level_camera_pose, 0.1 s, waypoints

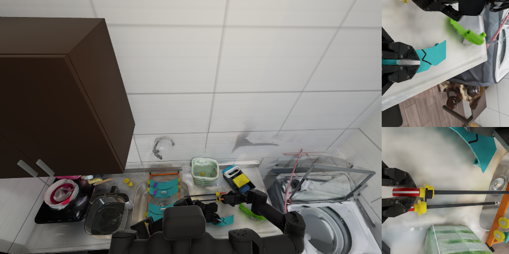R 278 1307 515, -44 85 30, -9 -37 93, 16. L 220 1276 359, 70 70 -16, -21 -1 -98, 8. Camera 1352, 2 72 70, 100 -3 0
R570827379456585530491463593016 L555819340570570484479499402008

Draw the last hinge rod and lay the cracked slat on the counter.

R570827379456585530491463593000 L559821338569570484478500402000
